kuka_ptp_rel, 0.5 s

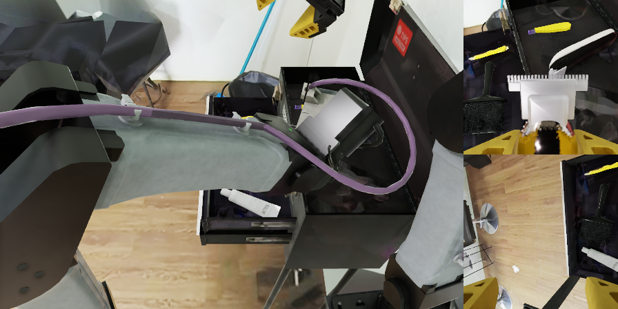R joints 11 108 127 -82 -26 33, 393 -79 317, 33 51 -80, -16 -80 -58, 60. L joints -64 97 63 -12 -32 -29, 268 -125 143, 73 -30 -61, -38 -93 0, 32. Camera -79 45 563, 62 -6 -78, -10 -100 0

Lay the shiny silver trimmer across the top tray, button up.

R: GRIP(59.0)
L: PTP_REL {A1 2.97, A2 -9.50, A3 -14.99, A4 23.14, A5 6.47, A6 25.86}
L: GRIP(21.1)
